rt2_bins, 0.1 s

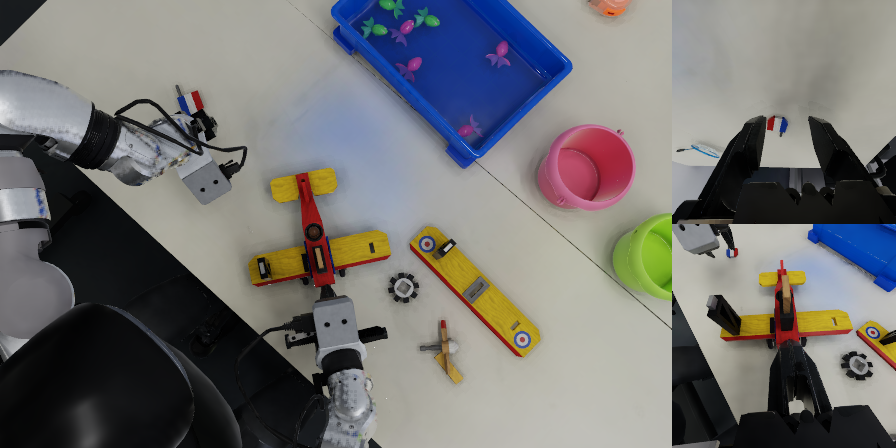R 197 -53 78, 48 66 -58, 80 -60 -2, 0. L 241 242 39, 20 23 -95, -93 35 -11, 44. Camera 192 -68 905, 10 8 -99, 65 -76 0

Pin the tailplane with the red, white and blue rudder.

0 128 128 128 128 128 128 255 128 130 127 134 130 125 118
